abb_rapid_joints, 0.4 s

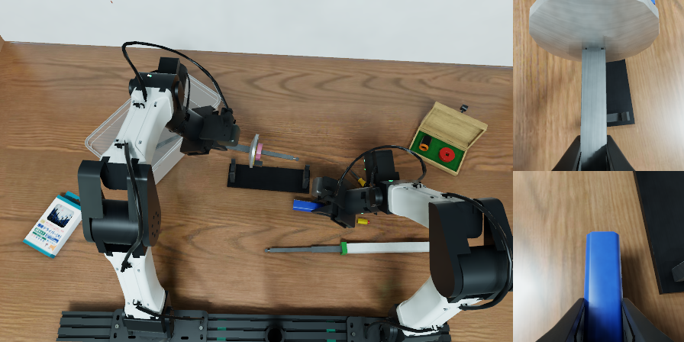R joints 8 104 43 -16 -45 -69, 285 -93 38, 9 73 -68, 99 -13 -1, 23. L joints -3 115 94 -67 37 99, 383 136 154, 1 -60 -80, -98 15 -13, 14. Camera -23 57 933, 41 0 -91, 4 -100 2
T_ROB_R: MoveAbsJ [7.9,103.7,43.2,-15.9,-44.9,-69.2], vmax, fine, tool0;
T_ROB_R: g_MoveTo 22.8;
T_ROB_L: MoveAbsJ [-2.9,114.9,93.8,-67.4,36.8,98.8], vmax, fine, tool0;
T_ROB_L: g_MoveTo 13.9;

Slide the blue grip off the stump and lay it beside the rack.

T_ROB_R: MoveAbsJ [8.5,107.7,41.2,-8.7,-48.1,-68.7], vmax, fine, tool0;
T_ROB_R: g_MoveTo 9.6;
T_ROB_L: MoveAbsJ [-2.9,114.9,93.8,-67.4,36.5,98.8], vmax, fine, tool0;
T_ROB_L: g_MoveTo 0.0;
